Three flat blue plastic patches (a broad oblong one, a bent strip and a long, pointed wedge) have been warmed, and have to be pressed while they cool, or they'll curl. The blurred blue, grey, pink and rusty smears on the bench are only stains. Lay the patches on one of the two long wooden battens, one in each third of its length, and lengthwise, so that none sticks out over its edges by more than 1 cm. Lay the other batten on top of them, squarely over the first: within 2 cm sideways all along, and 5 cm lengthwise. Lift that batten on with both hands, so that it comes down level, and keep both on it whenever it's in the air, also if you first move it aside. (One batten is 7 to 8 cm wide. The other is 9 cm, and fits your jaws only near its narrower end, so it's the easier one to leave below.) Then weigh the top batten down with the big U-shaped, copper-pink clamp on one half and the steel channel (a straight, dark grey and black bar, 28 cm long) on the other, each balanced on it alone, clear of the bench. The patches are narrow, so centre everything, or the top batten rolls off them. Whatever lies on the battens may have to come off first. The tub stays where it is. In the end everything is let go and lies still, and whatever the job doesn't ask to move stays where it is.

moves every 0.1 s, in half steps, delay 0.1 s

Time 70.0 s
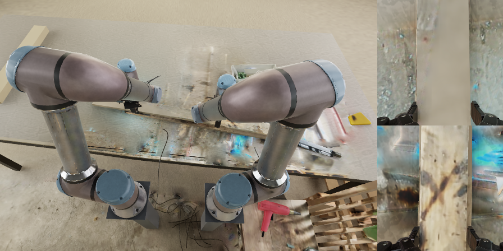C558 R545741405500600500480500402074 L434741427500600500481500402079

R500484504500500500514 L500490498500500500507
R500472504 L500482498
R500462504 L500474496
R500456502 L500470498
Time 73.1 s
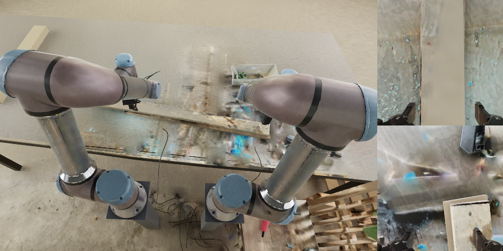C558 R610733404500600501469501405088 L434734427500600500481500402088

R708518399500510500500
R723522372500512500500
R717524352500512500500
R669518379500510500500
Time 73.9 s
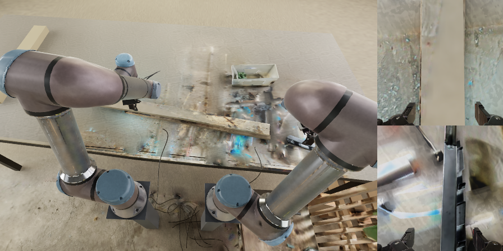C558 R658737377500600501460501408088 L434734427500600500481500402088

R543508455
R522504475
R509504487
R502502494
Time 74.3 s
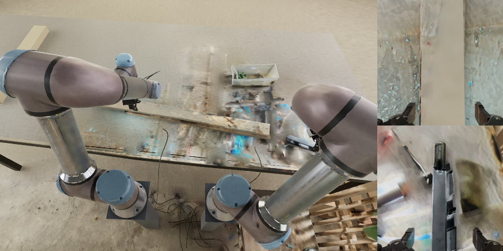C558 R665738370500600501459501409088 L434734427500600500481500402088

R498502500
R496500504
R496500504
R496500504
R496500504
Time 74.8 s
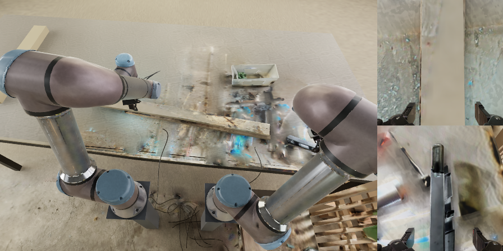C558 R666738369499600501459500409088 L434734427500600500481500402088

hold
hold
hold
hold
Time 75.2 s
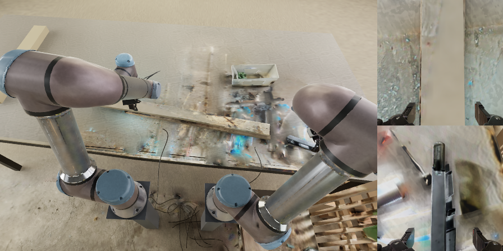C558 R665738369499600501459500409088 L434734427500600500481500402088

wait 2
L498500504
L493498516500504500500
L482496533500508500500
L469496554500514500500
L452494573498520500500
L436492594498526502500
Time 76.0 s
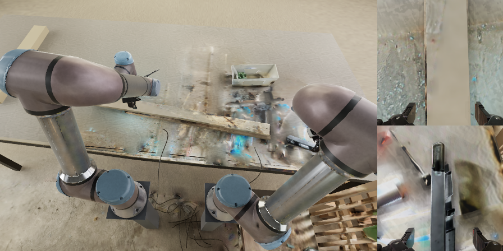C558 R665738369499600501459500409088 L433733431500600501478501403088

L417492611498530502500
L396492627500536502500
L374492636500540500500
L352492641500542500500
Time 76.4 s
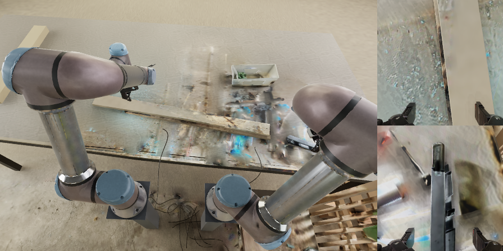C558 R665738369499600501459500409088 L424731444500600500466500406088

L332494643500546500500
L312496640500548500500
L294500631498550500500
L277502620498552500500
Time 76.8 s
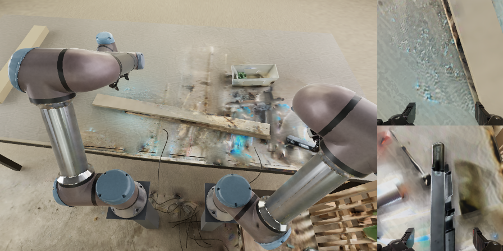C558 R665738369499600501459500409088 L405730461500600501449501414088

L264506605498552500500
L253510587498554500500
L309510560500540500500
L306512544500540500500
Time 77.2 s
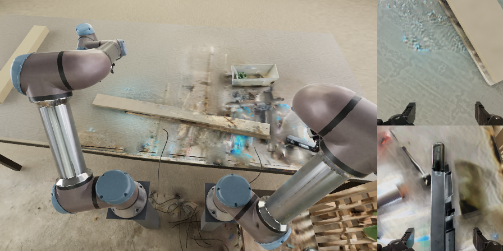C558 R665738369499600501459500409088 L377730475500600500432500427088

L301514530500540500500
L287516519498542500500
L278518508498544500500
L279520496498544500500
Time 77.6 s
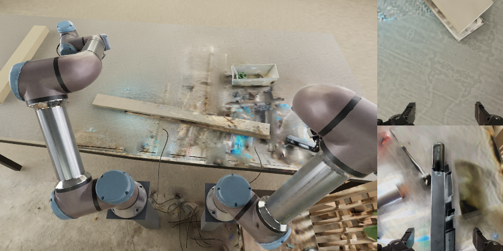C558 R665738369499600501459500409088 L353730480500600501420501440088

L291522485498540500500
L308522476498538500500
L330522468498532500500
L358520467500528500500
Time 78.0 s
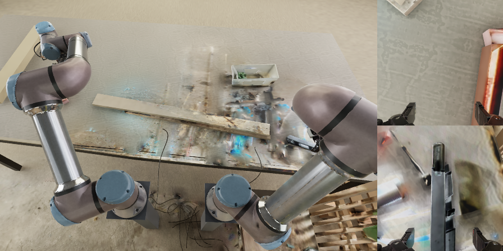C558 R665738369499600501459500409088 L328732479500600500411500454088

L386518469500522500500
L418514475500516500500
L449512483498510500500
L471510490498506500500
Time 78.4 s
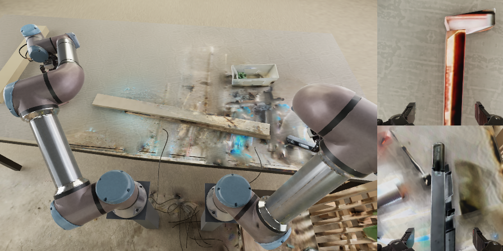C558 R665738369499600501459500409088 L313733476500600501407500463088

L486508493
L494508496
L496508496
L498508498
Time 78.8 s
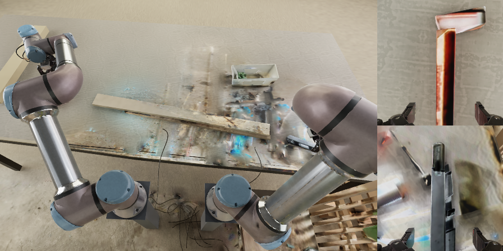C558 R665738369499600501459500409088 L311734475500600500406500465088

L500506498
L500506498
hold
hold
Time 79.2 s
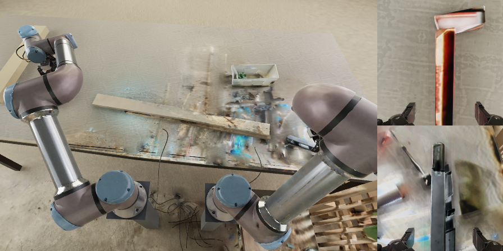C558 R665738369499600501459500409088 L310734475500600500406500465088

hold
hold
R500506500500500500487 L500506500500500500472
R498510500500500500487 L500512500500500500472
R498516500498500500487 L500516500500500500472
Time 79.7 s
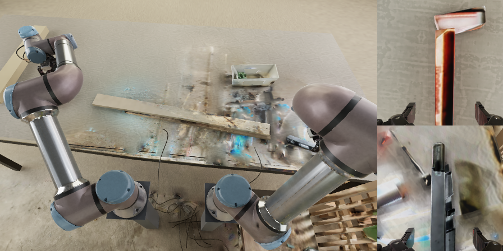C558 R665738369500600501459500409088 L310735475500600500406500465087

R498518498 L500520500
R498518498 L500520500500500500489
R498518498 L500518500
R498516498 L500516500
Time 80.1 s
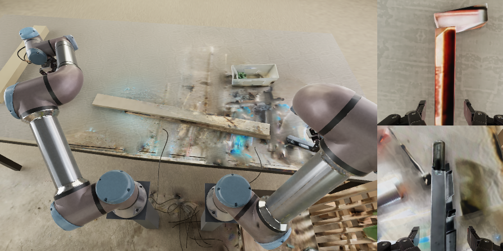C558 R665740369499600500459500409075 L310737475500600499406500465060

R498516498 L500516500
R498514498500498500500 L500514500
R498514498 L500512500
R498512498 L500512500
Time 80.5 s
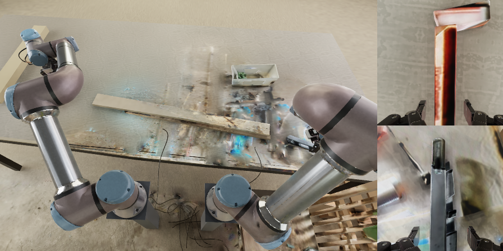C558 R665742369500600500459500409075 L311739475500600499406500465060

R498510498 L500510500
R498510498 L500510500
R498510498 L500508500
R498510498 L500508500
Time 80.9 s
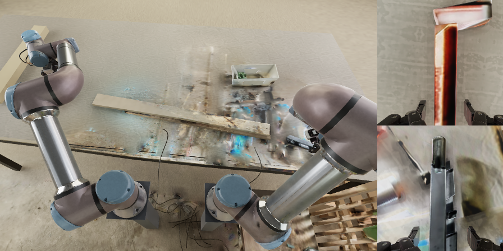C558 R665743369500600500460500409075 L311740475500600499406500465060

R498508498 L500508500
R498508498 L500508500
R498508498 L500508500
R498508498 L500508500
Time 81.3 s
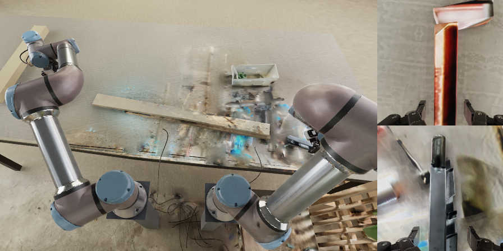C558 R665744369500600500460500409075 L311741475500600499406500465060

R498508498 L500508500
R498508498 L500508500
R498508498 L500506500
R498506498 L500504500
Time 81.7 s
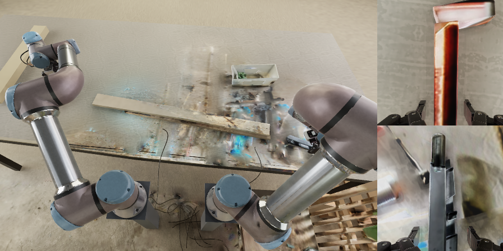C558 R665745369500600500460500409075 L311742474500600499406500465060

R498504498
hold
hold
hold
R500502500500500500460 L500500500502500500460
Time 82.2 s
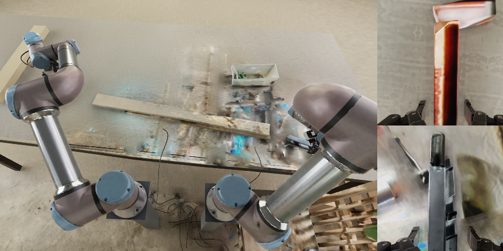C558 R665745369500600500460500408075 L311743474500600499406500465060

R500502500500500500460 L500500500500500500460
R500500500500500500460 L500500500500500500460
hold
R500500500500500500460 L500496502500500500460
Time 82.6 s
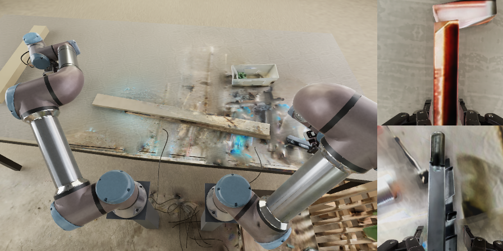C558 R665745369500600500460500408056 L311743474500600500406500465038

R500500500500500500460 L500496502500500500468
R500494500500500500460 L500498502500500500468
R500494500500500500460 L500498502500500500468
R500494500500500500460
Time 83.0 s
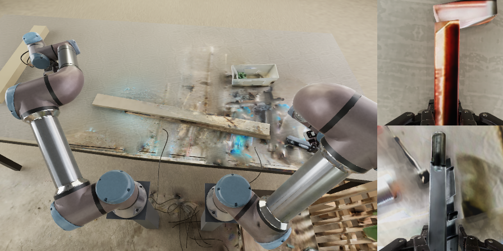C558 R665745369499600500460500408047 L311743474500600500406500465032

R500494500
R502494502
R502494502
R502496502
R502484502 L500494500
R502474502 L500486500
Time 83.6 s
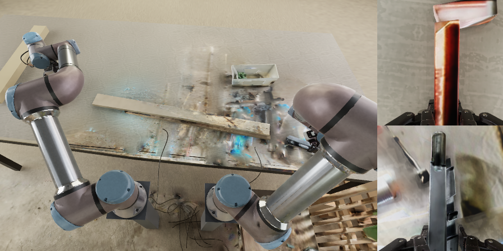C558 R664745369499600500460499408047 L311743474500600500406500465032

R502462502 L500478500
R500456500 L500470500
R500454500 L500464500
R500454500 L500458502
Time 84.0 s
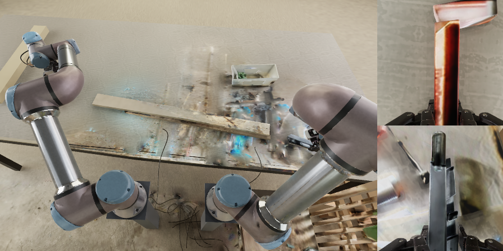C558 R665741369499600500460500408047 L311742474500600499406500465032

R500452500 L500458502
R500452500 L500458502
R500452500 L498458502
R500452500 L498458502
